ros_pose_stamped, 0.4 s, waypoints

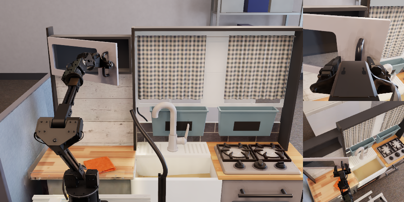R 262 -35 420, 94 -26 -21, -26 -96 2, 48. Camera -771 -220 659, 94 1 -34, 1 -100 0
pose: {position: {x: 0.2617, y: -0.0349, z: 0.4202}, orientation: {x: 0.772, y: -0.098, z: 0.621, w: 0.090}}
gripper: {position: 0.0482}

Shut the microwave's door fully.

pose: {position: {x: 0.3211, y: -0.0660, z: 0.4171}, orientation: {x: 0.778, y: -0.073, z: 0.621, w: 0.061}}
gripper: {position: 0.0479}
